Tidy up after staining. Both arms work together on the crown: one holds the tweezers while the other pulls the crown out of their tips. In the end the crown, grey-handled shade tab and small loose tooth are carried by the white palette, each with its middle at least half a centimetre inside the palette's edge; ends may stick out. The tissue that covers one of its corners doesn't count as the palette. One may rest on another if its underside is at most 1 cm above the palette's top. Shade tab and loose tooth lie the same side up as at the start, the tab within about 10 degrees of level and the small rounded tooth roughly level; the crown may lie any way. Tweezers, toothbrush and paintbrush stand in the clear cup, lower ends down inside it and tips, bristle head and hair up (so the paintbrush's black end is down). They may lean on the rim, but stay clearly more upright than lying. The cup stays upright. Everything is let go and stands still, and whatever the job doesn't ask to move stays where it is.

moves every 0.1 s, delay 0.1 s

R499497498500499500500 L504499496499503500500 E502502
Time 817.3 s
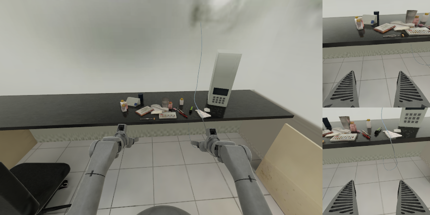C530 R567657409501564577600502497119e554600262 L447654414498562578600503500119e436600266 E500530

R497494496500497500500 L509498493497506501500
R495490492499495499492 L515498487495511501486
R493487489498494499492 L520496483494514501486
R492485489498493500490 L518493482494514502485
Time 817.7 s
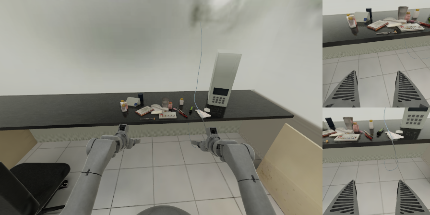C530 R566654407498564576600501502112e556601262 L452654410507566575599503488107e432598266 E500530

R492485488499493500494 L519493482494515502492
R493485488499493499491 L519493482494515502486
R493486488499493499495 L518493482493515503491
R494486489499493499492 L517493483494515503487
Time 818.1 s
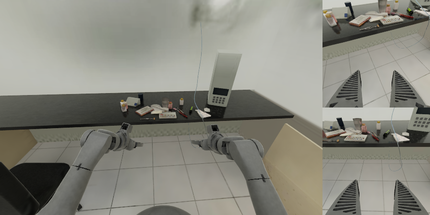C530 R563648403491566575599501511099e561601261 L462652402521573565594503467087e422594270 E500530

R493486488498493499494 L516492484494514502491
R493485488498493499491 L516493484493512502487
R493483490499493499494 L516492485494511503492
R493483490499493499491 L516492486494509503486
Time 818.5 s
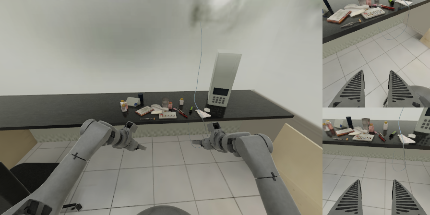C530 R560642398484568572598500521087e568601261 L470651394530580553586501449069e413586277 E500530

R493484489499493499494 L515493487493507503490
R493483490499493499491 L510492489493504505494e468446537
R493484490499493499494 L504492489492502507500e472439542
R493483490499493499492 L503492487490499508496e483441545
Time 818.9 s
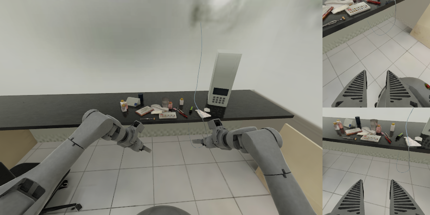C530 R557636394478569569595500530073e575600262 L480650387534584542580497440056e407576286 E500530

R493483489499493499495 L503490488490497509500e494445545
R497484490499494498491 L504488490490495509494e504453544
R504483492499495496494e546480511 L505486491490495509500e513461542
R505483493500495496491 L506486493491494509495e520469538
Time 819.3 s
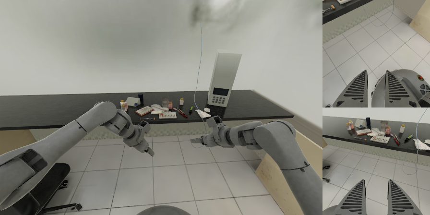C530 R552630389470570565592502540061e588596264 L484650380527591532581496441049e406562299 E500530

R501483493500494497494 L510486495492495508500e523474534
R496483491499494498491e527481509 L513487496493496506495
R498483492499494498494 L514489498494496505500
R499483494500494498491 L515492495493496505494e520447531
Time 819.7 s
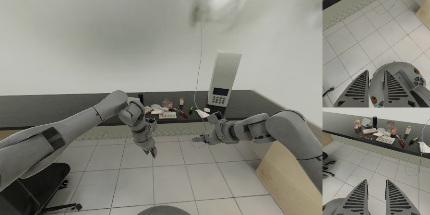C530 R551623385467572561587500548047e601588267 L490649371515597517584497446042e416549313 E500530

R495483491500493499494 L511486502495495505500e523443529
R495484489499493499492 L512481507496495505490
R495484489499493499495e522478508 L516483502495496504492
R496483491499493498488 L517487498495497505500
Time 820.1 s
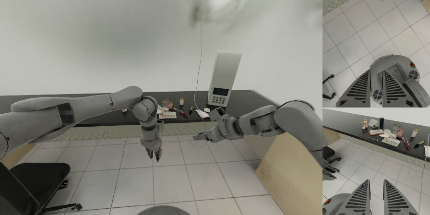C530 R548618381461573556583501556036e607583269 L493647368507599508587498451031e425534322 E500530

R496482493500494498491 L516489497495497505500e541466514
R496486493500495499500 L515489500496497504500
R497491493499496499500e518478502 L513490502498498502500
R498495496e515482501 L506496501
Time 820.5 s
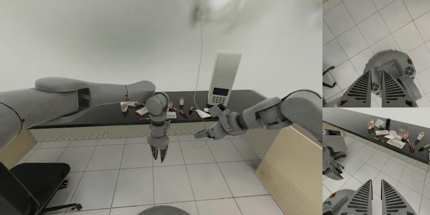C530 R544613375457575551577501564024e613576272 L499644365501600500589499455029e439524326 E500530

R506494506 L501498501e507492501
R502498503 Le505493501
L502497503
L503498500
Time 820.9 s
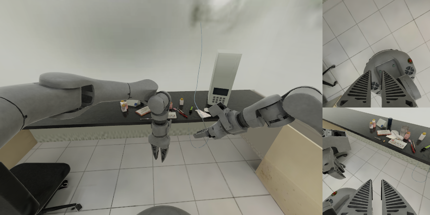C530 R546611377458575552577500563024e616573272 L499644365500600500589500455029e441522326 E500530

L502499500
hold
B505500500
B510500500
B515500500
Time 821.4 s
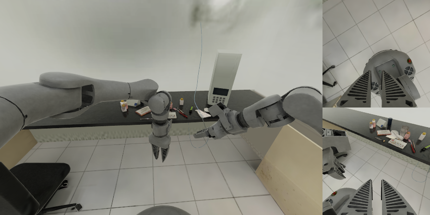C530 R546611377458575552577500563024e616573273 L500643365500600500589500455029e441521327 E500530

B519499499
B522499500
B522499500
B523499500
